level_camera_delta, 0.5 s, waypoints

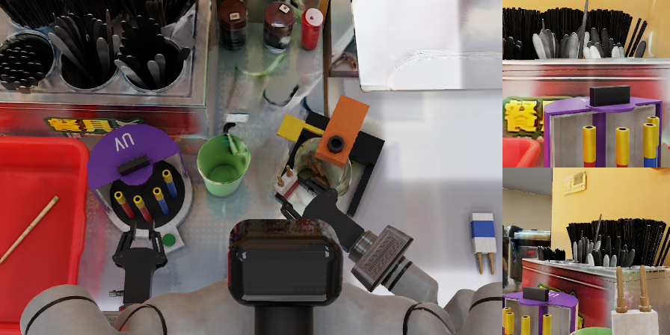R 67 1051 323, -75 10 66, 66 -4 75, 38. L -188 1118 276, 0 12 99, 100 0 0, 24. Camera 1220, 0 95 33, 100 0 0

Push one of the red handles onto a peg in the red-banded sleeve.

R475501519504504509462 L500500500500500500499
